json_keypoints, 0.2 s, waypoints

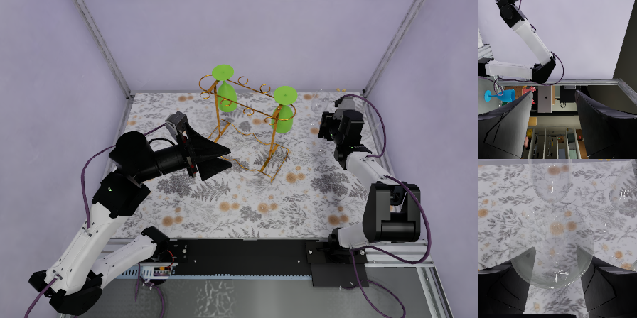R 433 -309 160, 92 -1 -39, -1 -100 0, 53. L 129 58 438, 36 -93 0, 1 0 100, 55. Camera -169 19 940, 50 1 -86, 1 -100 -1
{"right": {"points": [322.8, -308.1, 206.4, 433.5, -272.3, 159.5, 433.0, -345.6, 159.7]}, "left": {"points": [86.2, 169.7, 438.0, 129.8, 57.9, 475.7, 129.2, 57.6, 400.2]}}

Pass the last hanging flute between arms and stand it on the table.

{"right": {"points": [322.4, -307.6, 189.7, 433.5, -278.2, 143.8, 433.2, -338.6, 144.3]}, "left": {"points": [88.4, 169.5, 434.1, 129.6, 56.3, 470.0, 129.0, 57.2, 395.0]}}
